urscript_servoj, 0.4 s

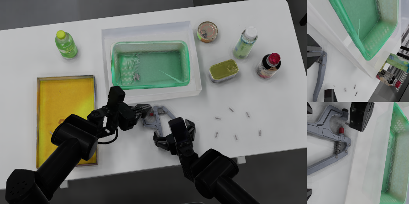R joints -6 -20 43 -89 -34 24 -25, 436 -56 13, 73 23 -64, 30 -95 0, 107. L joints -38 25 -69 -57 55 7 -29, 493 22 45, 32 -81 -49, -76 -53 37, 3. Camera 144 24 1368, 27 -2 -96, -7 -100 0
servoj([-0.0989, -0.3547, 0.7471, -1.5544, -0.5918, 0.4119, -0.4406]) # right
rq_move(0) # right
servoj([-0.6684, 0.4370, -1.2058, -1.0027, 0.9646, 0.1289, -0.5095]) # left
rq_move(248) # left

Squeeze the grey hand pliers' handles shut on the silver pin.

servoj([-0.0974, -0.3503, 0.7517, -1.5376, -0.5871, 0.3982, -0.4332]) # right
servoj([-0.6639, 0.4078, -1.2099, -0.9395, 0.9531, 0.1011, -0.5334]) # left
rq_move(255) # left
